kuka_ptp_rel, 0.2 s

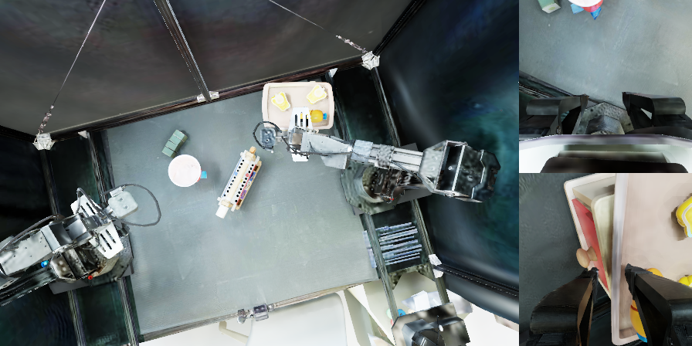R joints -32 -10 35 -23 59 -7, 218 -253 129, 36 -8 -93, 91 -21 36, 20. L joints 19 -32 27 1 89 -5, 74 279 253, 4 -9 -99, -92 -39 0, 39. Camera 41 -83 1002, 9 -3 -100, -25 -97 0

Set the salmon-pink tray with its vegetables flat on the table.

R: PTP_REL {A1 -0.01, A2 -0.15, A3 0.07, A4 0.04, A5 0.00, A6 -0.07}
R: GRIP(20.4)
L: GRIP(39.7)
